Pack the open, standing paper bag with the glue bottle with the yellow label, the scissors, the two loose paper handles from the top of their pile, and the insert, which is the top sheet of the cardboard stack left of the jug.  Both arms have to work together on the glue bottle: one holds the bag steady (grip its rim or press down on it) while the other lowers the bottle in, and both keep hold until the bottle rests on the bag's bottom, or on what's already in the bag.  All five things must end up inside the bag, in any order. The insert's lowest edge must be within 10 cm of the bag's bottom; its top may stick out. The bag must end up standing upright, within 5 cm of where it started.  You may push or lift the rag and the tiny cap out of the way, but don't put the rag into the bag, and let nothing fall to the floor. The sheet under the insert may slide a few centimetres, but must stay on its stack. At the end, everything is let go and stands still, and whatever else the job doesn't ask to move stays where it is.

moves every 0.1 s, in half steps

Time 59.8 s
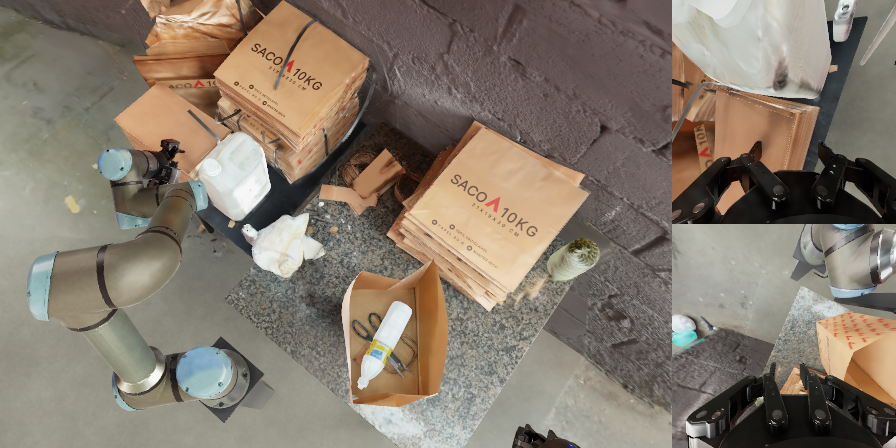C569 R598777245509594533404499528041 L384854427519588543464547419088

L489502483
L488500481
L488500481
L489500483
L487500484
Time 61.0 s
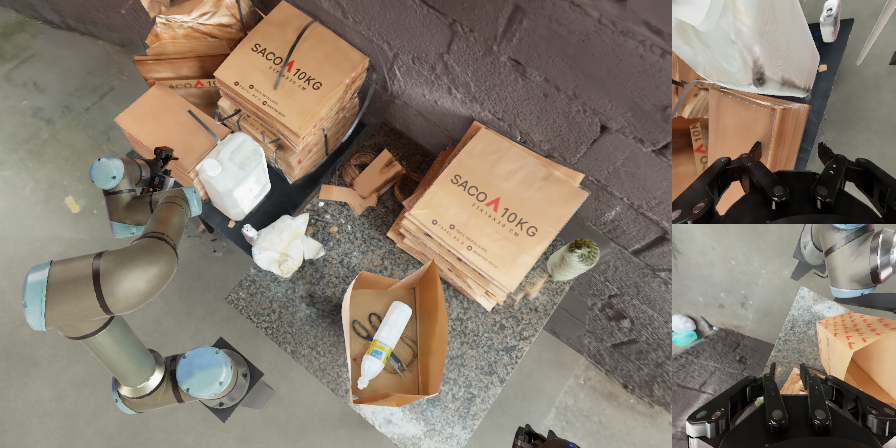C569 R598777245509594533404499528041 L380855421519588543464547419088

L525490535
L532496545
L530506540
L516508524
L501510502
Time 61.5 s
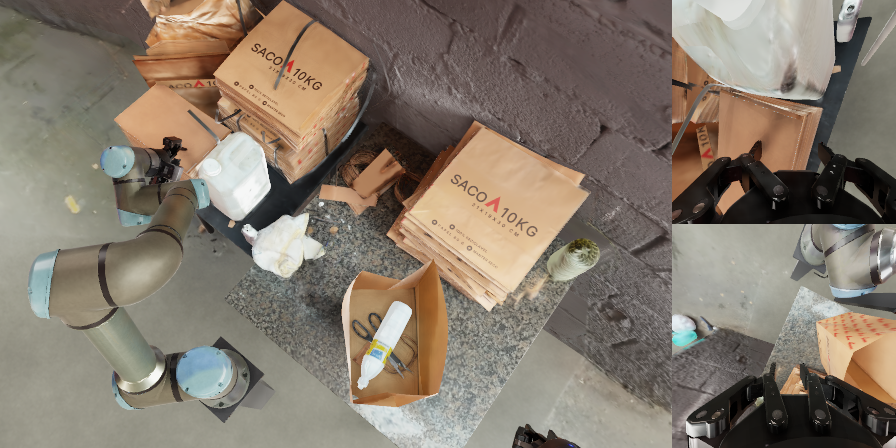C569 R598777245509594533404499528041 L386854429519588543464547419088

L492506492
L487506484
L488504481
L488502481
L488502481
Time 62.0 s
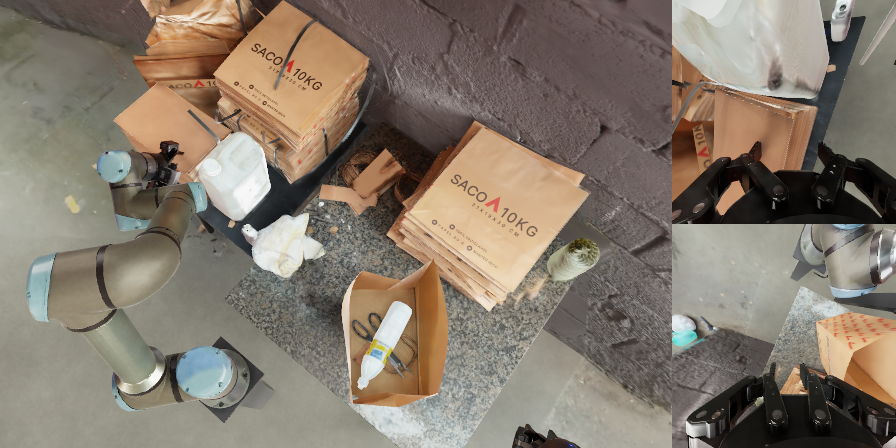C569 R598777245509594533404499528041 L383855426519588543464547419088

L486502482
L485502480
L485502480
L487502479
L492502486
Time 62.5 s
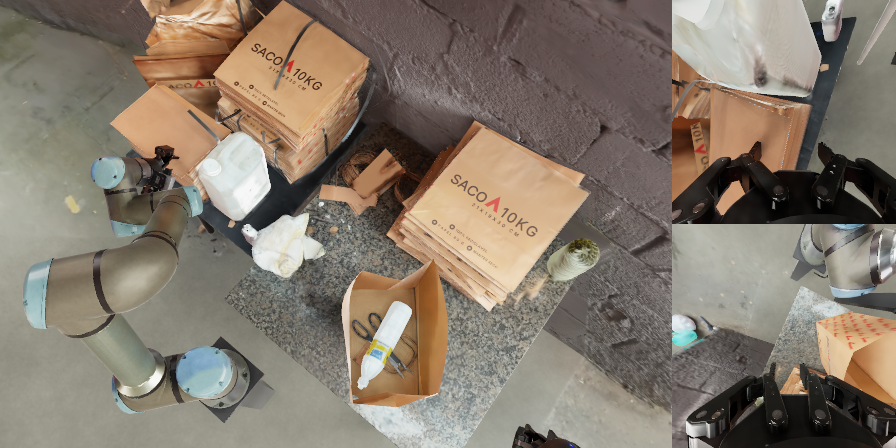C569 R598777245509594533404499528041 L381855422519588543464547419088

L497502493
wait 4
L498492496502500499500
L498482494506500498500
L505476487520494492491
L512476486536490487491
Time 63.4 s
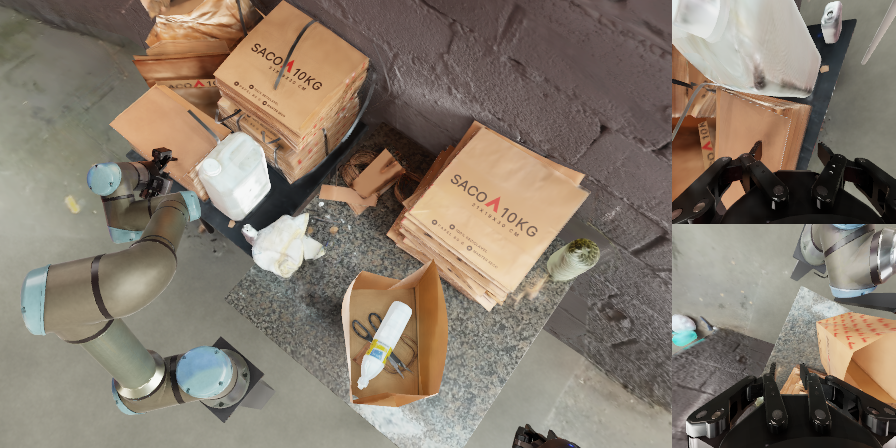C569 R598777245509594533404499528041 L381852420520584550467554422083

L518480480549484482482
L517480478552484480490
L516484472554484480478
L514486470553484482487
L514488472555484486475
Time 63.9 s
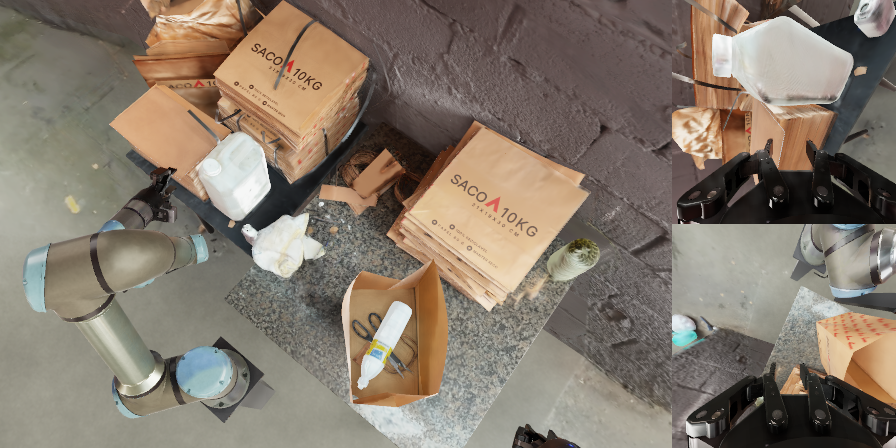C569 R598777245509594533404499528041 L384848414522553582486585449055

L514486472555484486487
L519486477554486489478
L519486479551486487489
L518490490540488492485
L512492497530492494494
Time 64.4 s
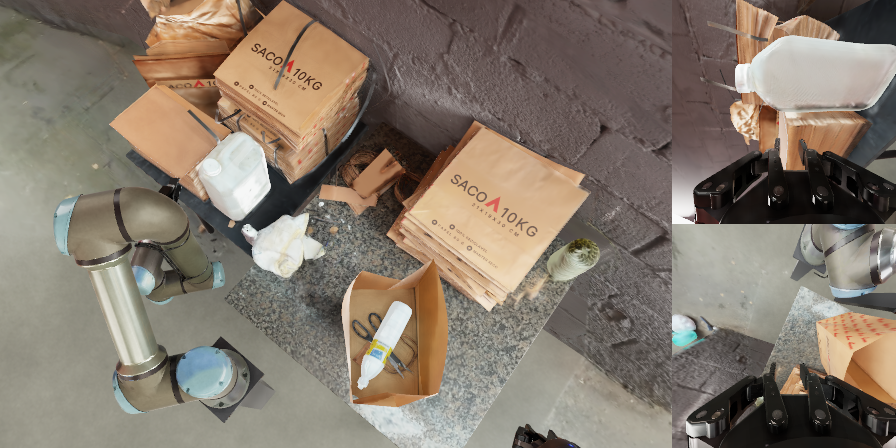C569 R598777245509594533404499528041 L388845409515516598497599484029

L509496511516496498495
L508500518508498499500
L507502527
L503502529
L502502521
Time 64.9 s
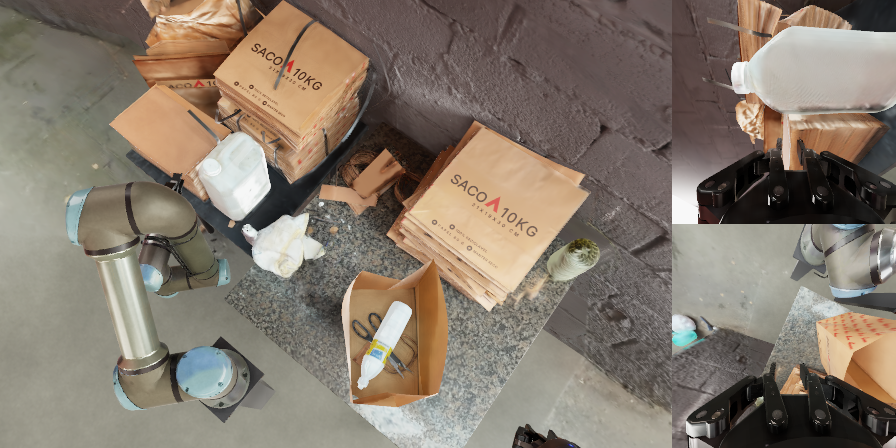C569 R598777245509594533404499528041 L389845413513511599498599489026

L501500508
L503498501502500499474
L503498501502500499474
L501500502500500500476
L501500502500500500492
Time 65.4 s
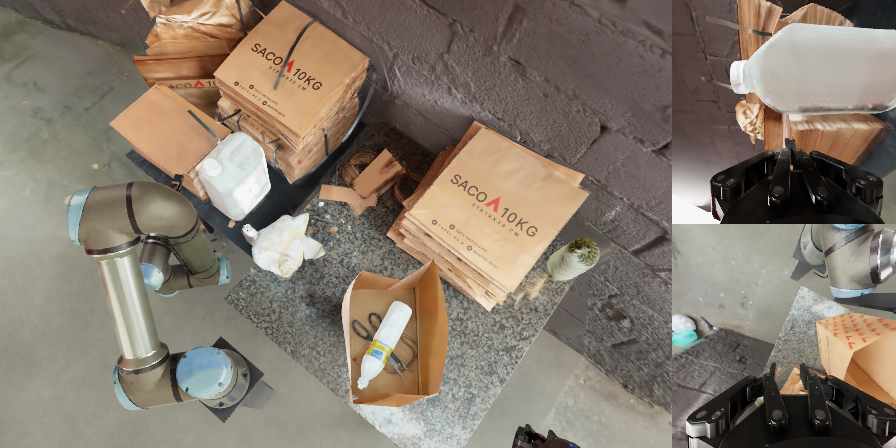C569 R598777245509594533404499528041 L389845414513511599498599489002

hold
hold
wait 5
L496490495502500499499
L492480490504500498499
L490470487506500500499
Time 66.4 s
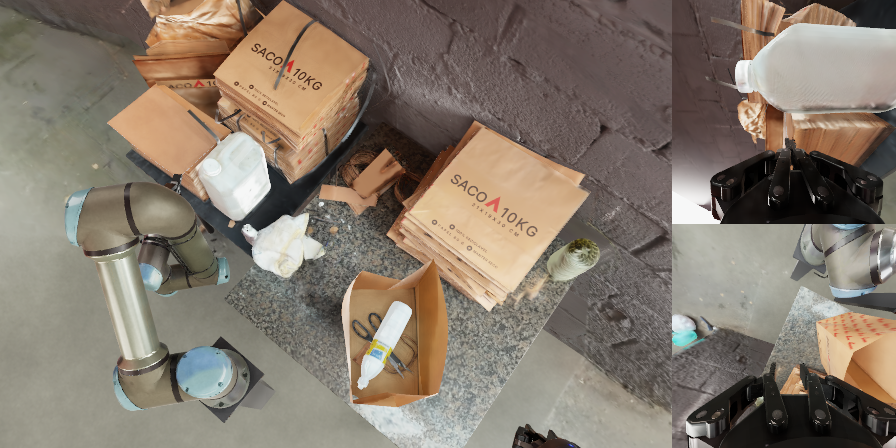C569 R598777245509594533404499528041 L388843414513509599499600491002

L489470485
L494480490
L496490495
hold
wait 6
L485494489
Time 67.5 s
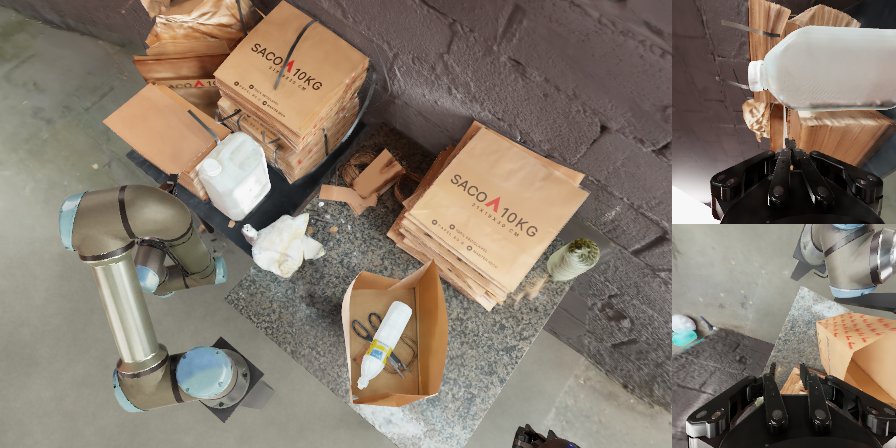C569 R598777245509594533404499528041 L387840412513508599499600493002

L469488478
L437468453495500504499
L417456437489500509499
L403432417478498516499
L407424411471498519499
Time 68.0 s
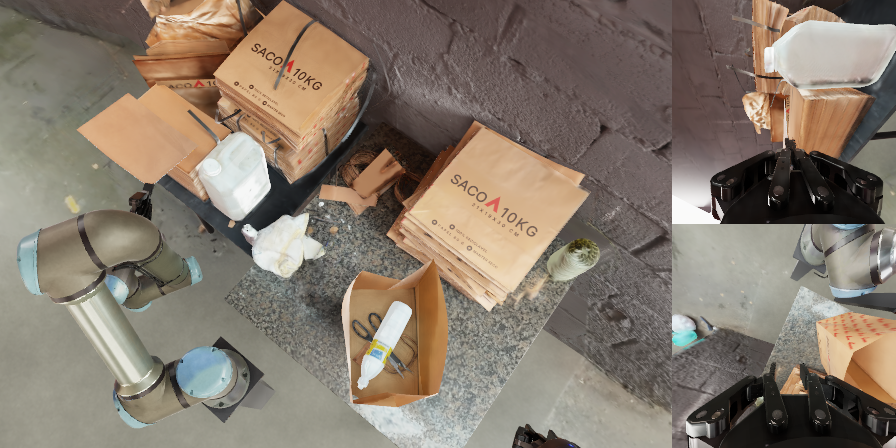C569 R598777245509594533404499528041 L371831399512518598492598483002

L425400403466502516499
L446394406464506513499
L475422439477504507499
L491426447477506503499
L501448467485506500499
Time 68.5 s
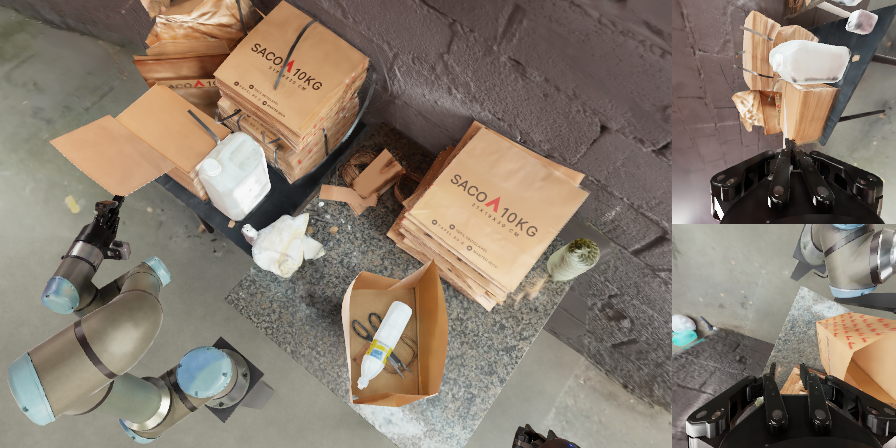C569 R598777245509594533404499528041 L362812383513540591485591462002

L505416448478508500499
L504446464485506500499
L517416452478510498499
L517446469483510496499
L528414454476514495499
